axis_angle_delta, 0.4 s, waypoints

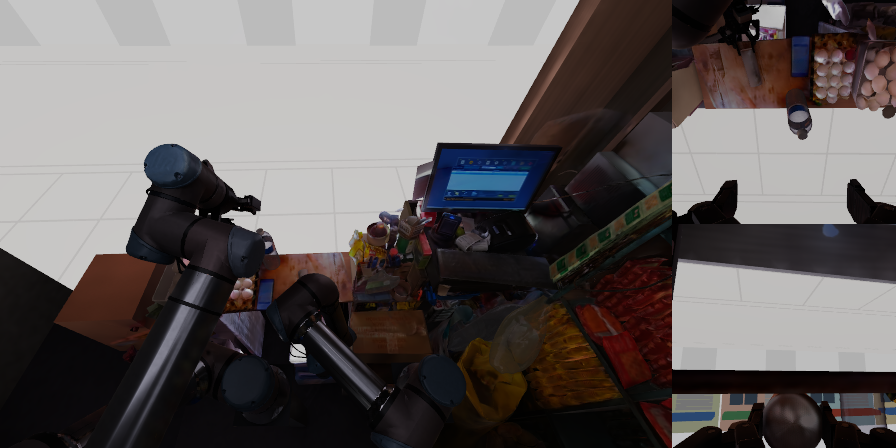R 391 144 23, 96 19 -21, -20 98 0, 48. L 380 293 614, 48 -2 -88, 0 100 -2, 87. Camera -118 37 1161, 64 -2 -77, -2 -100 1

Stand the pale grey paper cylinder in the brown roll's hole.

right position: 0.0 0.0 0.5; rotation: -0.85 0.49 -0.20 0.2; gripper: 0.7
left gripper: 8.7
